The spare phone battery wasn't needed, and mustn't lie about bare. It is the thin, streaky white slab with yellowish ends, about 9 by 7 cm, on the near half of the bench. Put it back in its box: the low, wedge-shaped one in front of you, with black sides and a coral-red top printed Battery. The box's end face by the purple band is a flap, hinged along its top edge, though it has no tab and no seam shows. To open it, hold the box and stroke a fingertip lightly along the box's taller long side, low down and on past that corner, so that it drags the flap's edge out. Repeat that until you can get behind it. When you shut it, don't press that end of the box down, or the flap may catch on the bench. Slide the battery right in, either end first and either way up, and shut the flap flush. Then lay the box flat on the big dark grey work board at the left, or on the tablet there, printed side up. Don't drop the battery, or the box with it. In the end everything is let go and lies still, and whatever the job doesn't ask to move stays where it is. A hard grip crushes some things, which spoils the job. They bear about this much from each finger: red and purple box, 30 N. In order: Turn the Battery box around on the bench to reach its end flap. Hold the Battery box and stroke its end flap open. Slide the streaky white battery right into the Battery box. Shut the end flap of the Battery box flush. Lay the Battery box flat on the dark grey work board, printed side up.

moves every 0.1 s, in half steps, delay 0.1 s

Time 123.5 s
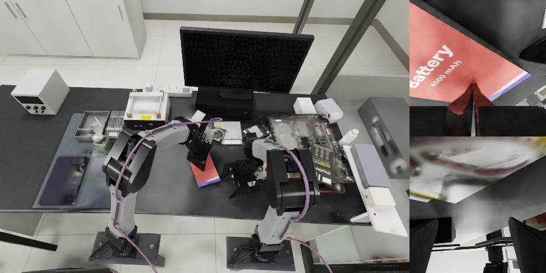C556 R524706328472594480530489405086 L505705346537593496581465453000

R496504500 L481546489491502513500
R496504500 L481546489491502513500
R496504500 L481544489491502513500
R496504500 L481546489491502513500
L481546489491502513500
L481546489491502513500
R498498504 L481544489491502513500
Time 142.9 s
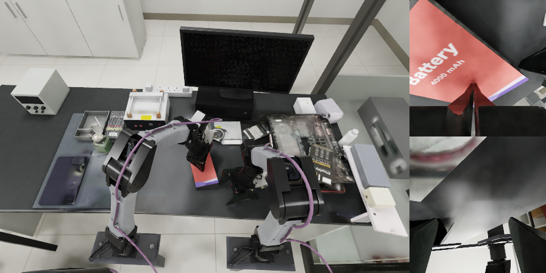C556 R522706321470593479524486404086 L504705345537593495581465453000

R491490485492502507500 L485546493493502513500
R487488485491502509500 L485544493493502513500
R483484483491504513500 L485544493493500511500
R483482483491502515500 L486544495493500511500
R485484481489502513500 L485546493493502513500
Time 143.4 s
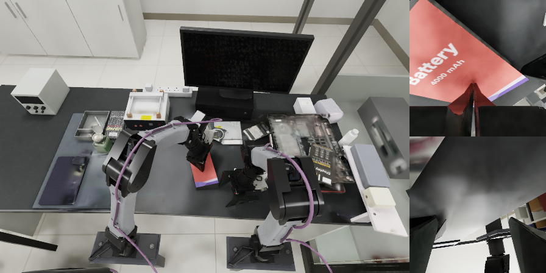C556 R521704319468592475523482404086 L504705345537593495581465453000

R483480479489502515500 L485546493493502513500
R479476479489502517500 L486544495493500511500
R477472484493504519500 L486544495493500511500
R473466486495504520500 L486544495493502511500
R469460490498504524500 L486546495493502511500
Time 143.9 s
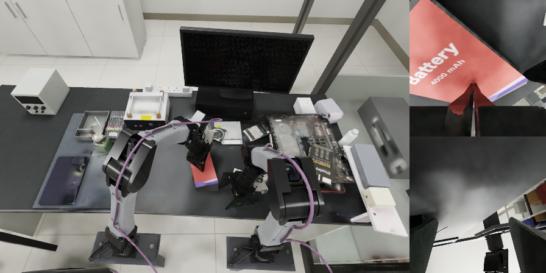C556 R520703316467590471522477405086 L504705345537593495581465453000

R466456494500504526500 L486544495495500510500
R462452499504504530500 L486546495495500512500
R460446503506504534500 L485546493493500513500
R456440505510504535500 L485546493493500511500
R456440507512504535500 L486546495493500511500
